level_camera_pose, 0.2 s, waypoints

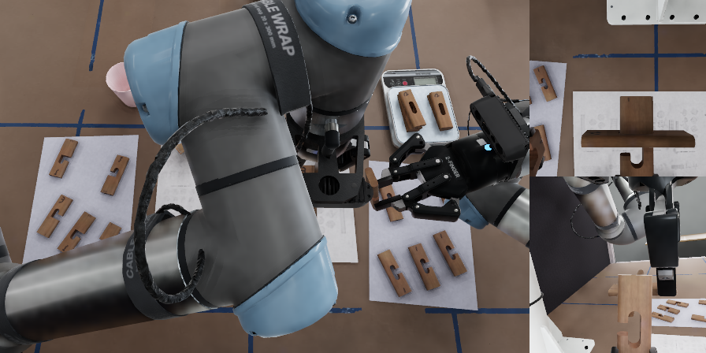R 168 538 169, -93 26 -27, -24 14 96, 28. L 61 509 193, 0 100 -3, -100 0 1, 28. Camera 809, 1 94 34, 100 -1 0
R542634292407526473476514596028 L515627298500600497400500501028

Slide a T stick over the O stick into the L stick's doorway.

R533634289406516471472505596000 L515627298500600497400500501000
